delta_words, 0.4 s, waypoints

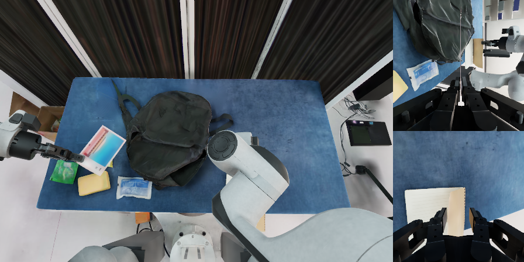R 197 714 124, 43 90 -3, 90 -43 -7, 35. L -353 627 158, 88 46 -15, 45 -89 -9, 3. Camera 840, 1 93 37, 100 -1 0

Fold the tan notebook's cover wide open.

R right 54 up 20 near 17 tipaway 1 tipleft 15 close 1 L right 64 down 1 near 17 cw 3 tipleft 1 close 3
